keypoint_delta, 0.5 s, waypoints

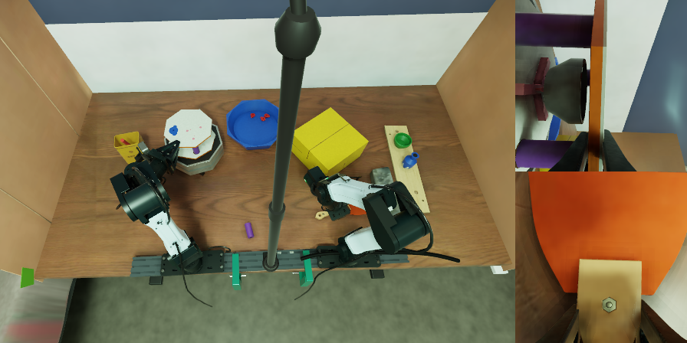R 289 978 372, 41 90 15, 33 1 -94, 32. L -281 821 542, 47 1 88, 0 -100 0, 8. Camera 992, 0 88 47, 100 0 0

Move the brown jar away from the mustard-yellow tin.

R500500500487500539514501461 L500499500501450500499554500
